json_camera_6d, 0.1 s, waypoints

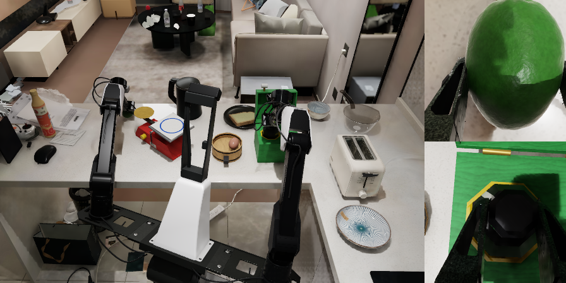R 251 -82 1412, 0 6 100, 100 -1 0, 30. L -437 -158 1733, 4 27 96, 100 5 -6, 57. Camera 1003, -1 -77 -63
{"right": {"position": [0.251, -0.082, 1.412], "rotation": [-0.015, -0.998, 0.063, 1.000, -0.015, 0.000], "gripper": 0.030}, "left": {"position": [-0.437, -0.158, 1.733], "rotation": [0.062, -0.962, 0.266, 0.997, 0.048, -0.060], "gripper": 0.057}}

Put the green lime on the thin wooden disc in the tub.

{"right": {"position": [0.251, -0.069, 1.421], "rotation": [-0.024, -0.998, 0.064, 1.000, -0.023, 0.007], "gripper": 0.000}, "left": {"position": [-0.437, -0.158, 1.733], "rotation": [0.066, -0.962, 0.263, 0.996, 0.049, -0.070], "gripper": 0.017}}
